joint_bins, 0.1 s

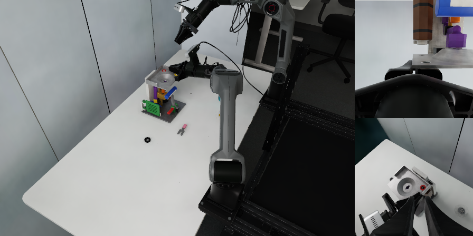R joints 2 101 -88 45 61 -56, 433 -161 307, 37 63 -68, 70 -67 -24, 15. L joints -61 144 -107 -86 -62 59, 438 -115 190, 98 2 -21, -2 100 -1, 4. Camera -106 758 851, 37 -63 -69, -86 -51 0

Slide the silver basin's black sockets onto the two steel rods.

128 128 128 128 128 128 40 128 128 127 128 128 128 0
